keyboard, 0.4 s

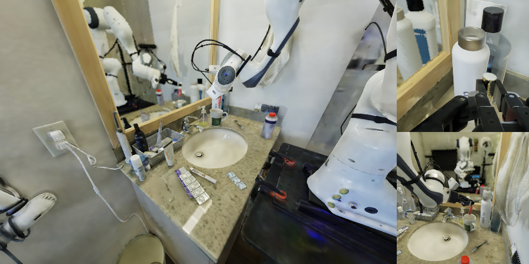R 141 201 864, 10 39 92, 99 2 -11, 16. Camera 440, 0 51 86, 100 0 0

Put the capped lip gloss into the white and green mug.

> r1 x16
